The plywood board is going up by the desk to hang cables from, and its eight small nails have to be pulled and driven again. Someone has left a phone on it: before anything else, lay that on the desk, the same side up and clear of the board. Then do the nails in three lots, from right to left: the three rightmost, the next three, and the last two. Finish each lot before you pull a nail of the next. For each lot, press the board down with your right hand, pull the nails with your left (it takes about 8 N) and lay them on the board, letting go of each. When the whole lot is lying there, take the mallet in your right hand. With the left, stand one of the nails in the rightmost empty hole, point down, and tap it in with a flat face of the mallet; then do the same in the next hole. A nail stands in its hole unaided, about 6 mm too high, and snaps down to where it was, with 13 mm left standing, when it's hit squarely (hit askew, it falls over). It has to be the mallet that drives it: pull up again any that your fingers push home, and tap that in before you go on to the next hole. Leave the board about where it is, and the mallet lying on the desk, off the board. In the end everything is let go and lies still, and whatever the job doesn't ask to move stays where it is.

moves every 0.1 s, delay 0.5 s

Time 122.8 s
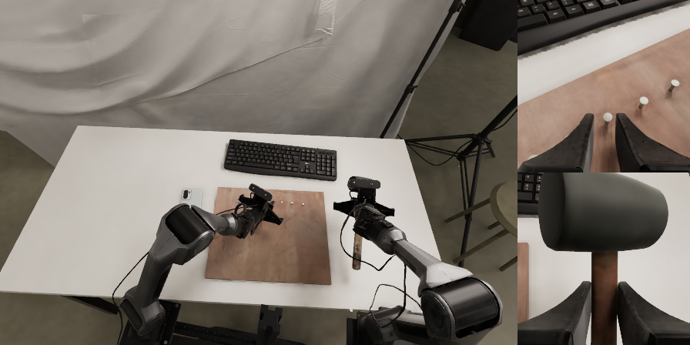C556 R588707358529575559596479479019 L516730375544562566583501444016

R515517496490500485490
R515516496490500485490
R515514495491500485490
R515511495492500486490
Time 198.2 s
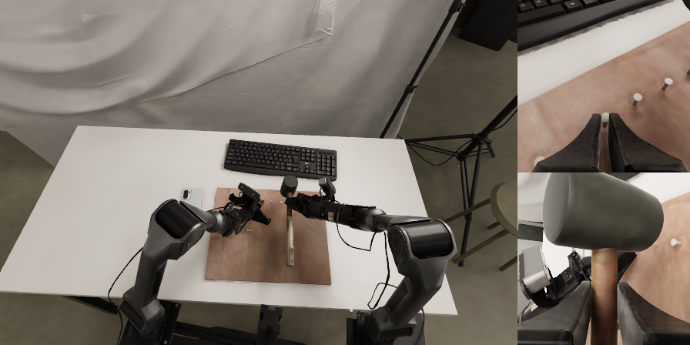C556 R529713362422544545549587500019 L508731375547562563580500440005

L500506500
L500507500
L500507500
L500507500
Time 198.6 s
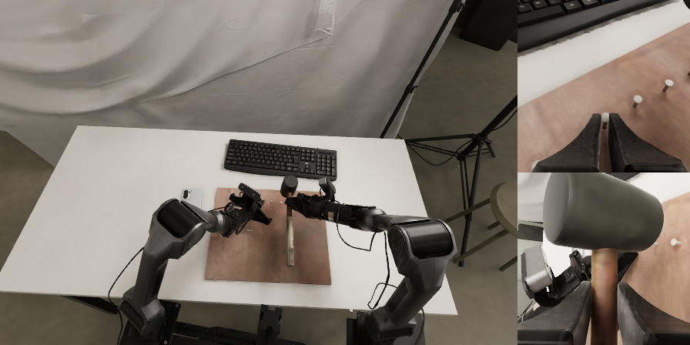C556 R529713362422544545549587500019 L508731376548561564580500440005

L500500500500500500495
hold
hold
hold
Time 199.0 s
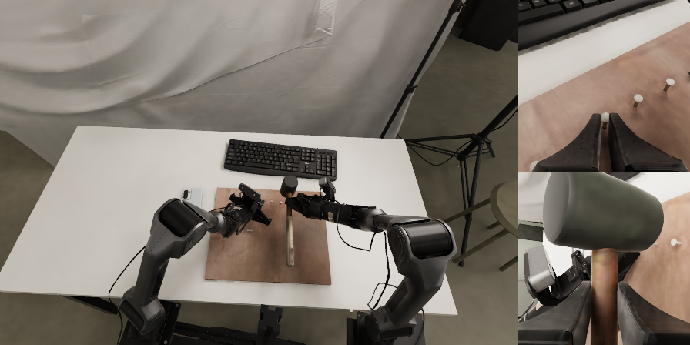C556 R529713362422544545549587500019 L508732376548561564580500440005

L500501500500500500514
L500501500500500500511
L500501500500500500506
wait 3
L499493498
L497486496
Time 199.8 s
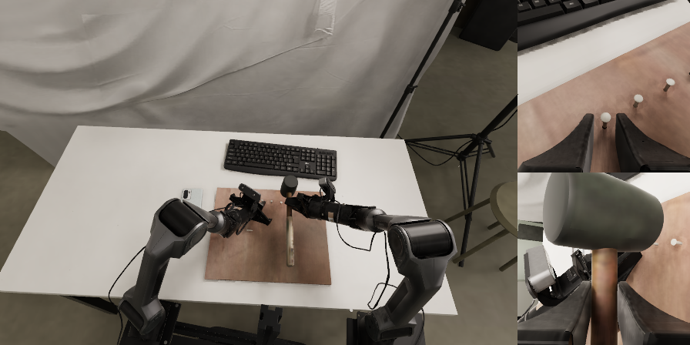C556 R529713362422544545549587500019 L508732376548561564580500440016

L496472495
L496461494
L498469495
L495481492493495501500
L492490488486490501500
L490491484481488499500
L492490481480488496500
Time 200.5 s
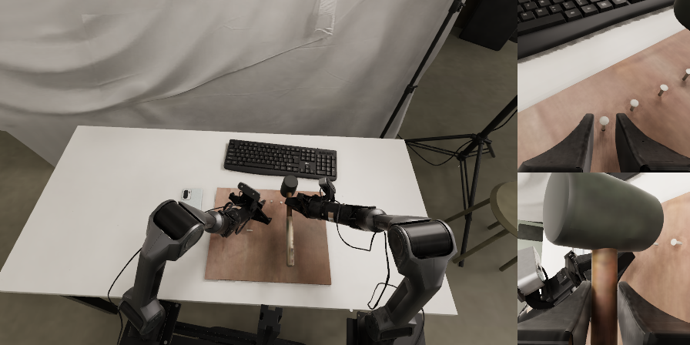C556 R529713362422544545549587500019 L508725375548559564580500440016

L491492479480488495500
L490493478479488494500
L489495477479488495500
L490496476479488496500
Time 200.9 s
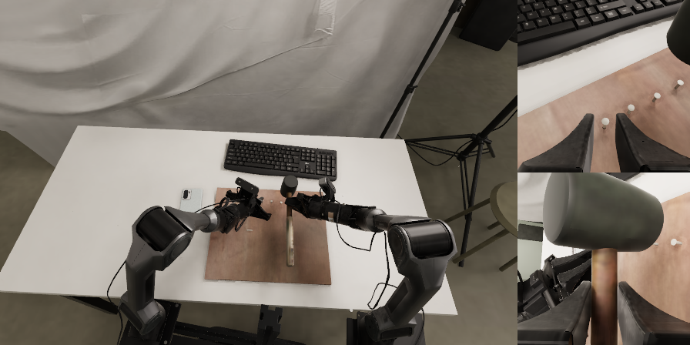C556 R529713362422544545549587500019 L505721372542567561585495448016

R485500502501496500490 L489497480482488497500
R470500505503492500490 L490498484484490497500
R459499508504489501490 L490498487485491497500
R454498505504488501490 L492498488486493497500
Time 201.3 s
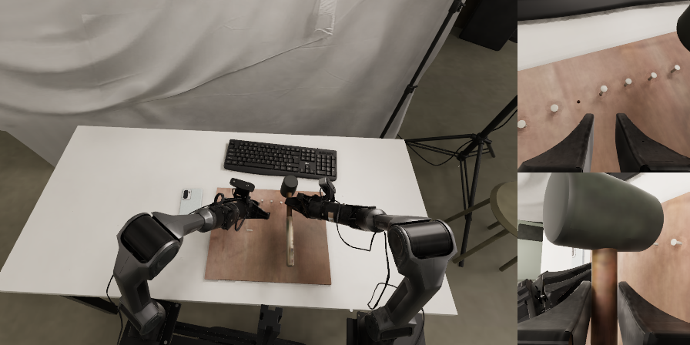C556 R529713362422544545549587500019 L502720366537578550590482461016

R454498503504488502490 L493498488486493496500
R453499501504488502490 L494499489486493496500
R468499499503492501490 L496497493491496497500
R485506496500496499490 L496499492488495496500
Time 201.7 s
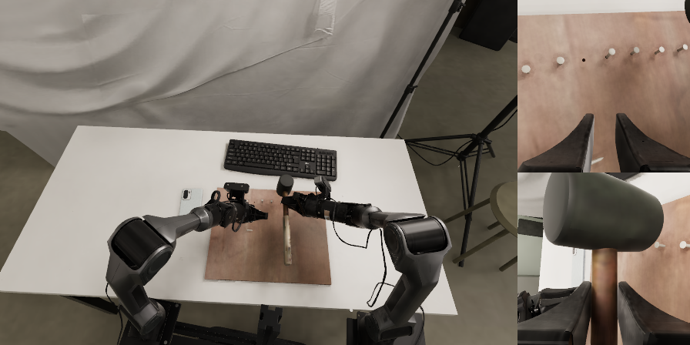C556 R523713365420543541549587505019 L498721360533586538594474477016

R498513495497499497490 L495501490485493494500
R501511497498500497490 L495504488481491493500
R501507498 L495508488479491492500
R500502497 L497510489478491491500
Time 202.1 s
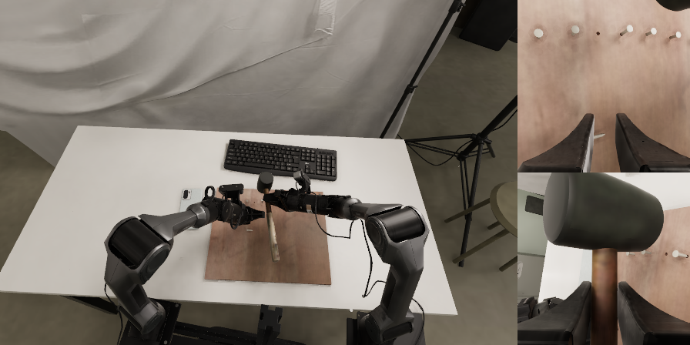C556 R508714367415541533547587514019 L496723357533590527594468489016

R499501497 L498511490478492491500
R499501497 L500511492479492490500
R499501497 L500510493481493490500
R499501497 L501506495486495492500
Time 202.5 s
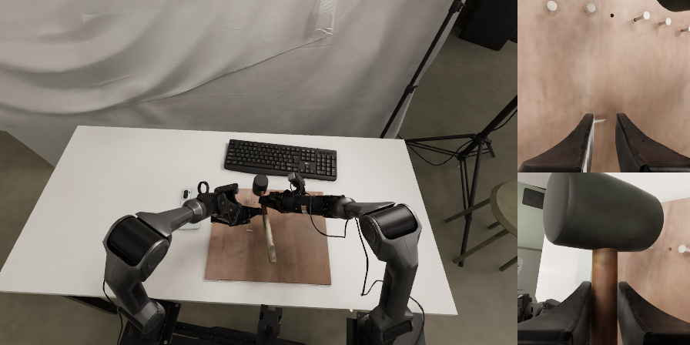C556 R508717366415543532549586513019 L493724355537592515592462505016

R499500497 L502501496481477494500
R500500498 L502497497474458497500
L502497498466443498500
L501497498464438498500
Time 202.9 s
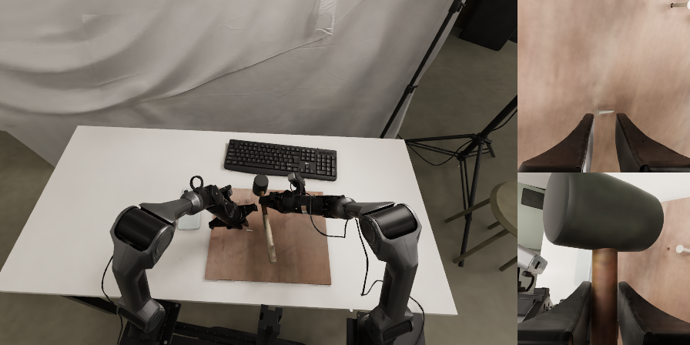C556 R508717366416543532549586513019 L492730353544590499587458524016

L501497498463438498500
L501497498463438498500
L502500498474458499500
L504503497485478499500
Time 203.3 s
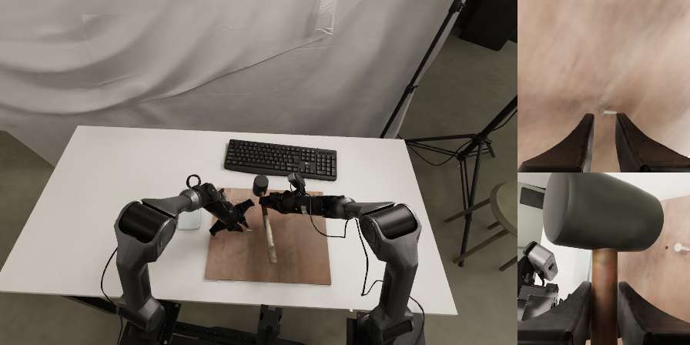C556 R508718366416544531549586513019 L491731352547588496569466563016

L505505497494493499500
L507505497497498499500
L506505499
L505504498
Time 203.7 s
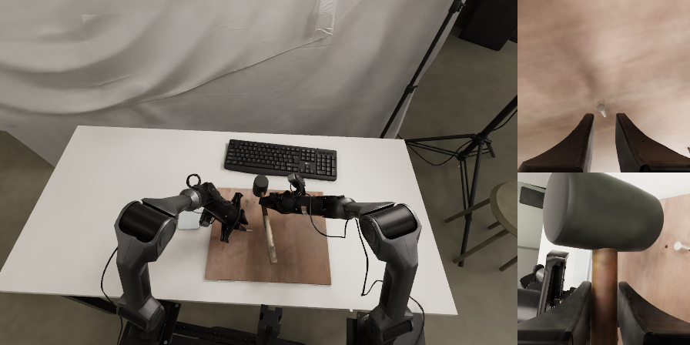C556 R508718366416544531549586513019 L490732351548588497512497599016

L503501499
L503499499
L502499499
L502499499
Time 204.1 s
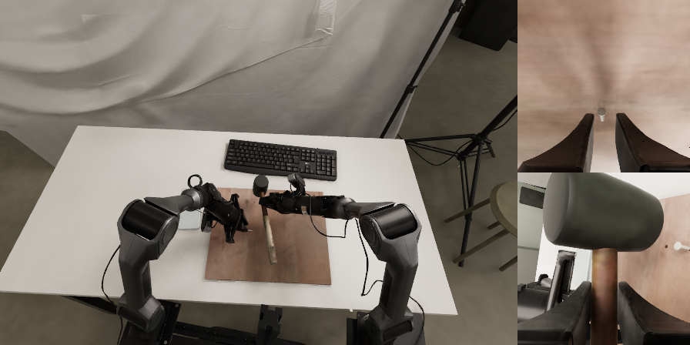C556 R508718366416544531549586512019 L491734350549587496505501600016

L502499499
L502499499
L502499498
L501499498
L501499498
L501499498
hold
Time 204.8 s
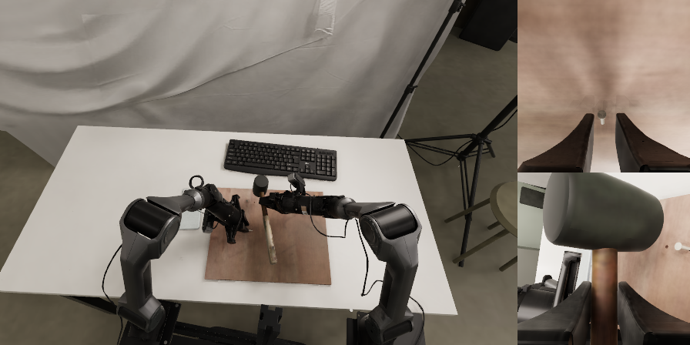C556 R508718366416544531549586513019 L491734351549587497505501600016

hold
hold
hold
hold
R504514496496501497490 L502503500
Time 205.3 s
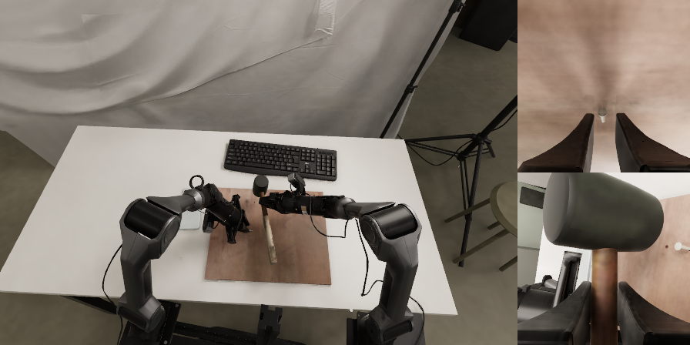C556 R508718366416544531549586513019 L491734350549587496505502600016

R508529493493501493490 L505505500500498500500
R509531493493501493490 L505505500500497500500
R511538490491501491490 L505506502501496500500
R513543488490502490490 L504506503501495501500
R514546486489502489490 L503508502501495501500
R517548484489502488490 L501507501501496501500
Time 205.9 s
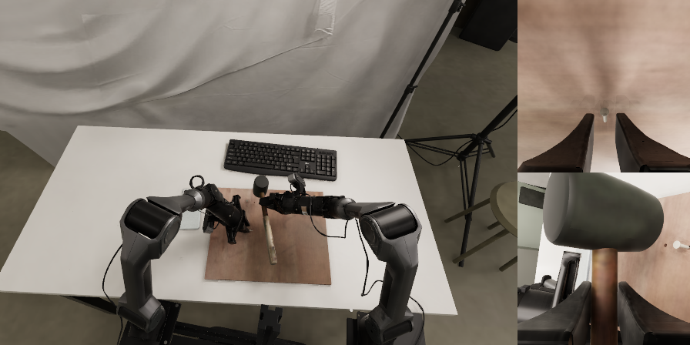C556 R509721364417547530552585510019 L493735349549587495506503600016

R522559479486502485490 L498506501500496501500
R527568475484503482490 L496505500
R525564476484503484490 L496505500
R524558478485504485490 L496505500
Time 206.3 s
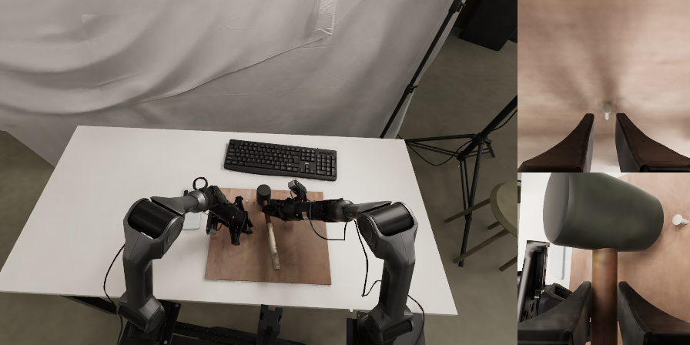C556 R511726362420552528556583506019 L495736350550587497503502600016

R524557478485504485490 L495505500
R518544484488504489490 L496503499
R513531490491503492490 L498502500
R508521495494503495490
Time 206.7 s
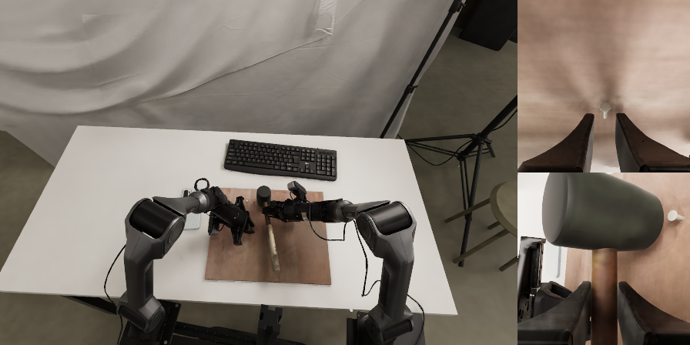C556 R511728362420553527557582506019 L495736350550586498502502600016

R504509499496502498490
R501500502498502501490
R499494504500502502490
R496490505502501503490
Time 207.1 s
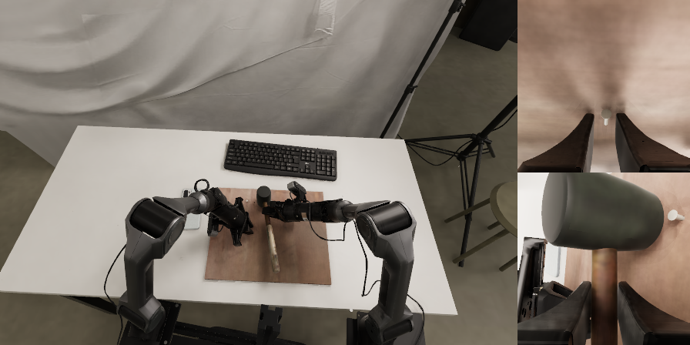C556 R511728362420553527557582506019 L495737350549587498500502600016

R495485506503500504490
R494481507504500505490
R493480507504500505490
R493481507504500505490
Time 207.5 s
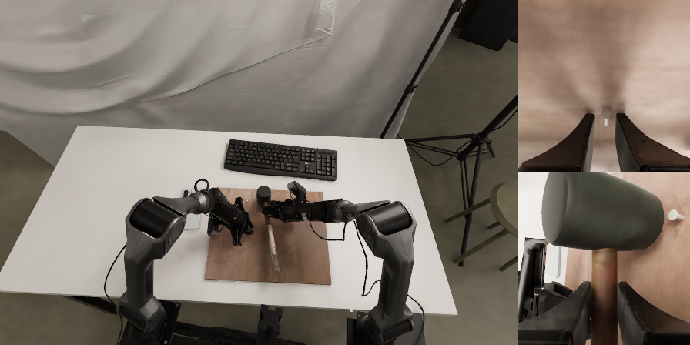C556 R511728362420553527557582505019 L495737350549587498500502600016

R494482507504500505490
R494484507504500505490
R494484507504500505490
R494484507504500505490
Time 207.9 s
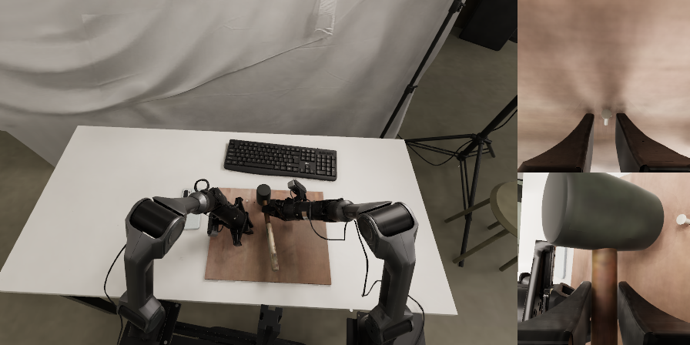C556 R511724363419551529555583508019 L495737350549587498500502600016

R495485507504500504490
R495488507503500503490
R496490506503500503490
R497492505502500503490
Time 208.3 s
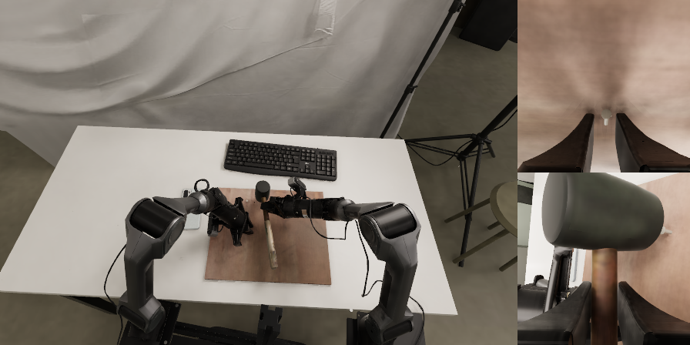C556 R510721363417548530553585509019 L495737350549587498500502600016

R497493504502500502490
R497493504502500502490
R497493504502500502490
R498494504
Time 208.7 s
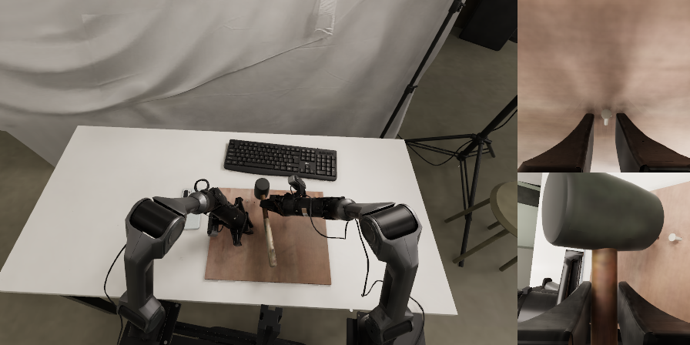C556 R509719364417546531551585510019 L495737350549587498500502600016

R498496503
R499498501
hold
hold
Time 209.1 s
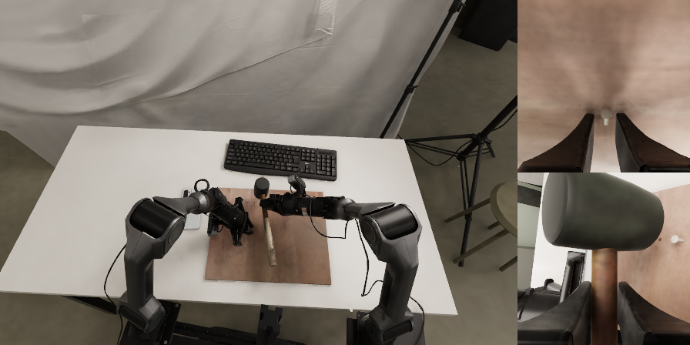C556 R509719365416546531551586511019 L495737350549587498500502600016

hold
L497500500
L494500500
L495500499
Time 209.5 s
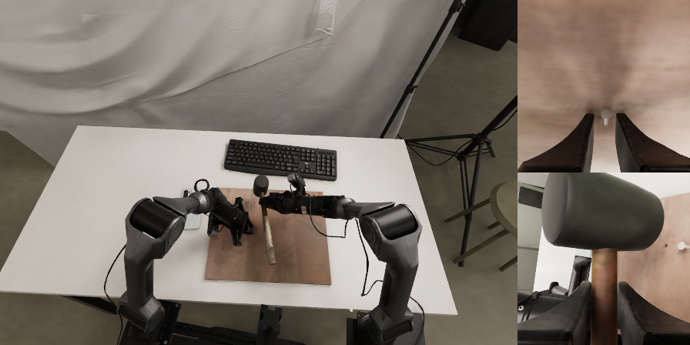C556 R508718365416544531550586512019 L495737350549587498500502600016

L495500500
L495500500
L495500500
L495500500
L495500500
L496500500
L497500500
L498500500
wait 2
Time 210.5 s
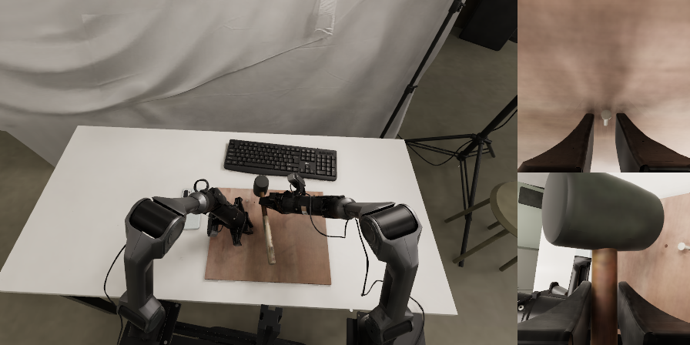C556 R508718366416544531550586512019 L494737350550587498500502600016

hold
R513493499499503500490 L498500500
R526485499499507500490 L498500500501500501500
R529483499498508500490 L498500500
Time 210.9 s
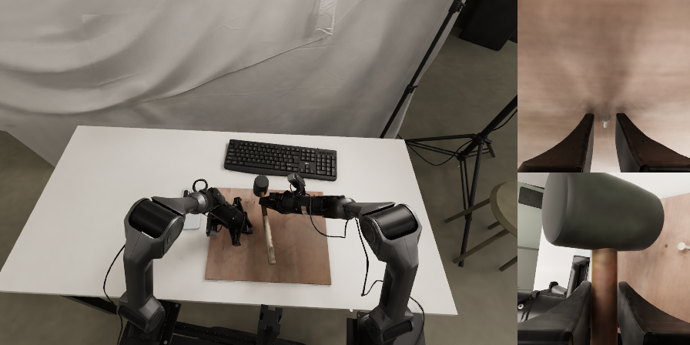C556 R508717365416544531550586512019 L494737350550587498499502600016

R537492498495511500490 L499500500501500501484
R541501495492512498490 L500500500501501501484
R542507492491512497490 L501500498500501500495
R528508495493508498490 L501489498500501500495
R515507498496505498490 L501479498500501500495
R507506499498502498490 L502480499511521500495
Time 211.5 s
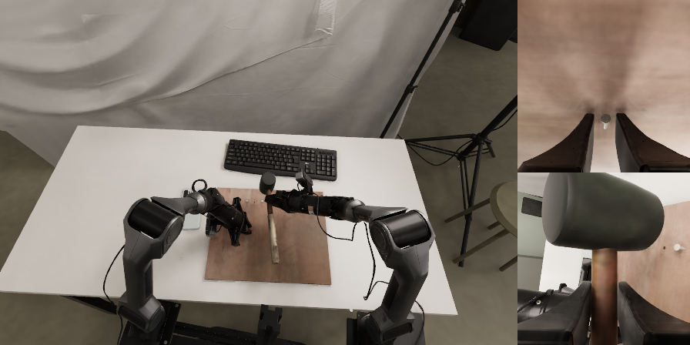C556 R515711365418542538549587509019 L493737350549587500499501600005

R505506499498501498490 L504484501522541500495
R505506500498501498490 L506488503531557500495
R505506500498501498490 L506490504534563500495
R505505500 L507490503535564499495
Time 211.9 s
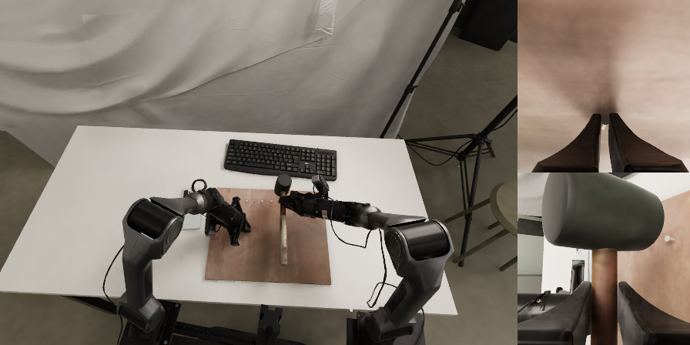C556 R525711362421545542549587499019 L491735349547588499502500600005

R504504500 L507490503535565499495
R502503500 L507487504529548503495
L506484505524530505495
L506482508522516507495
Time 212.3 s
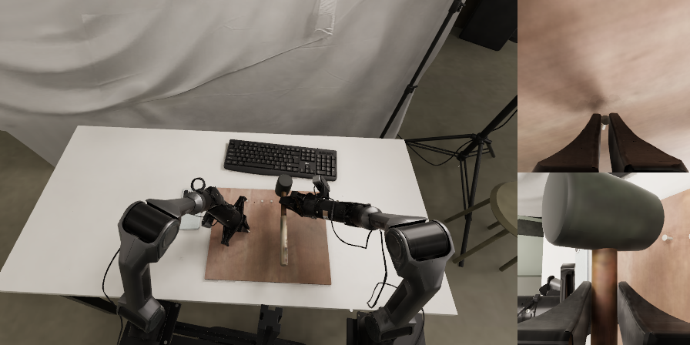C556 R525712362422546542550587498019 L492734350546589497557473578005

L506483510522513508495
L507483513522511507495
L507483515522510506495
L508484518522510506495
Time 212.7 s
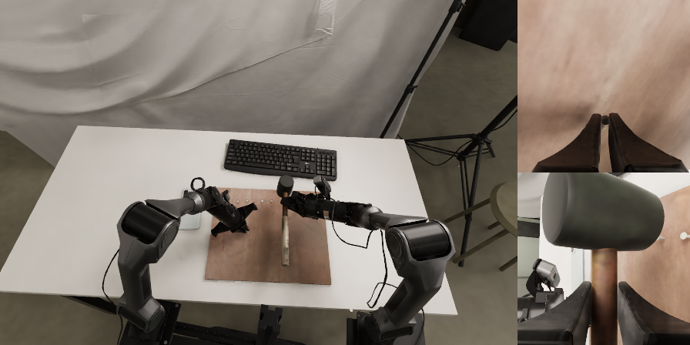C556 R526712362423547542551586497019 L493732351543590499586459532005

L509484520522510505495
L510484522523510504495
L510484524523510502495
L511485527523510502495
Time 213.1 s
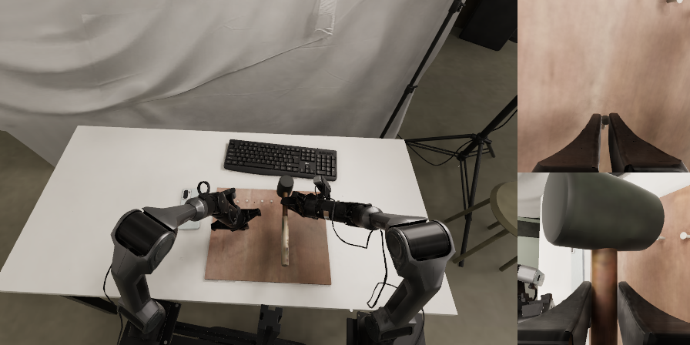C556 R526712362423547542551586497019 L494728353535593513593463510005

L512485529524511502495
L512487530524512503495
L512491530523512504495
L511494530522512504495
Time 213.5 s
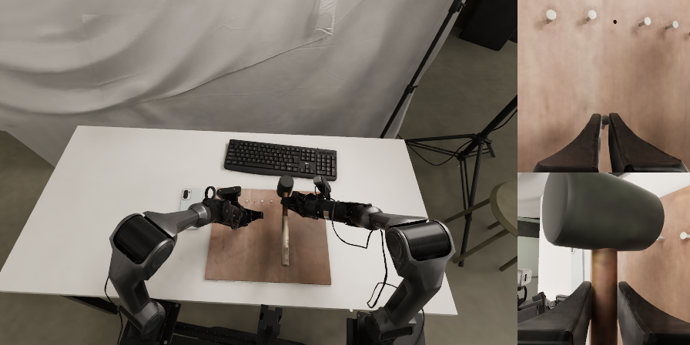C556 R526712362423547542551586497019 L495726358531590530595470491005

L512495529521512504495
L512497528522513505495
L512498527522512505495
L510496520516509503495
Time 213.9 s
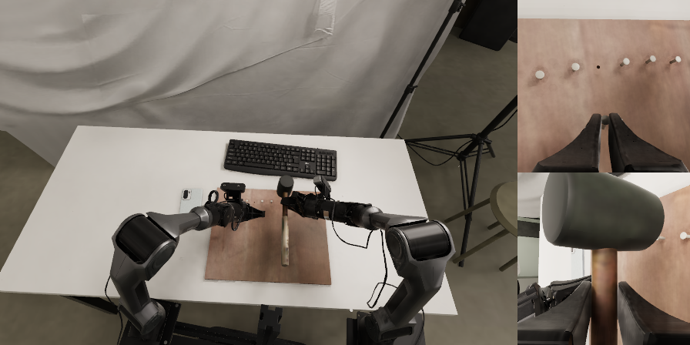C556 R526712362423547542551586497019 L497723366533582547594477473005

L509497518514509501495
L508498517513510499495
L507499516513509498495
L506499510509506498495
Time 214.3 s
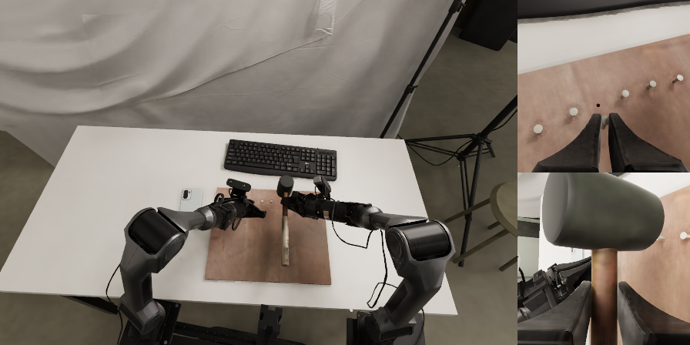C556 R526712362423547542551586497019 L500725373536572559589491456005

L505498505506502497495
L504499503503500497495
L503500501503500498495
L503500501502499498495
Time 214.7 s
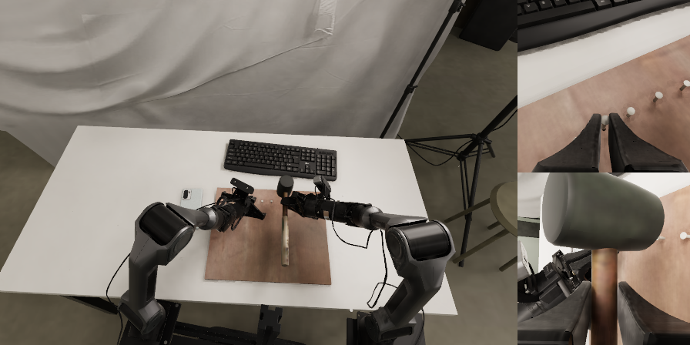C556 R526712362423547542551586497019 L501727376542565563583500445005

L504498502502499498495
L505496503502499497495
L505494504503499497495
L505494504503499497495
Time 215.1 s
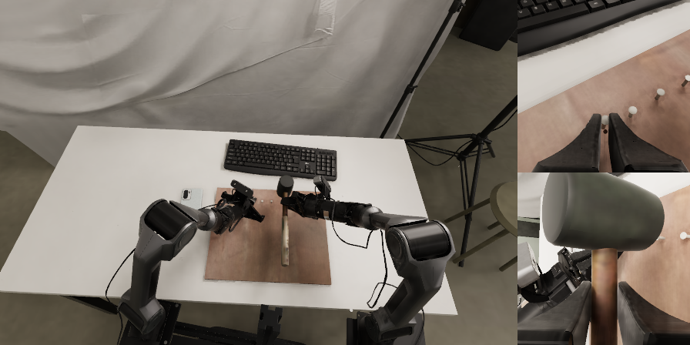C556 R526712362423547542551586497019 L501729376544564564582501443005

L506494504502499498495
L505494505502499498495
L505494505
L505494504
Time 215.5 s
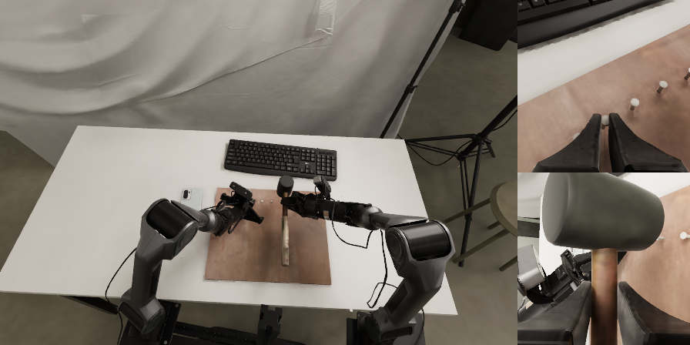C556 R526712362423547542551586497019 L500730375544563564582501443005

L504495504
L502497502
L501498502
hold
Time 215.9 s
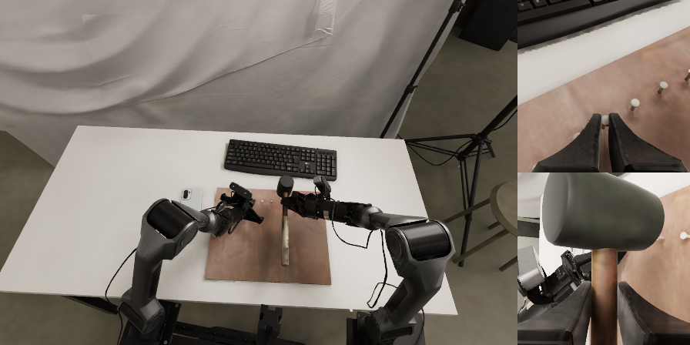C556 R526712362423547542551586497019 L501730376543563565583500444005

hold
hold
hold
L499503498
